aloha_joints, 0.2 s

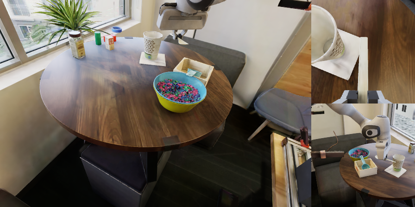R joints -4 39 -10 -94 3 141 70, 692 -170 136, 11 -11 -99, -63 -78 1, 10. Camera 450 505 373, 30 -69 -66, -86 -49 12
[-0.075, 0.689, -0.178, -1.647, 0.046, 2.460, 1.223, 0.13]

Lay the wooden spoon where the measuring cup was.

[-0.085, 0.788, -0.161, -1.597, 0.052, 2.530, 1.205, 0.03]
